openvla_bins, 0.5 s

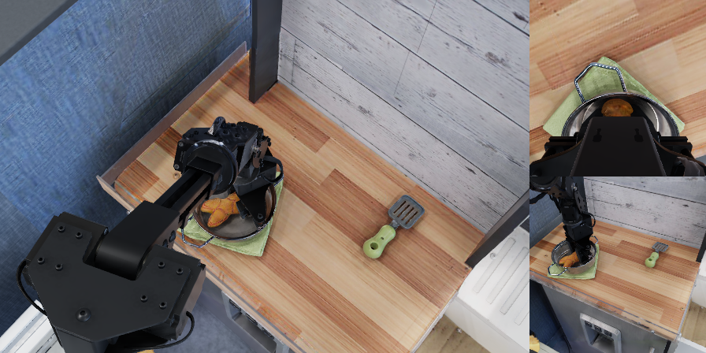R -27 26 800, -1 38 93, 43 84 -34, 20. Camera 769, 0 -39 -92

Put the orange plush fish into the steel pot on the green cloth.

128 128 126 129 128 130 197
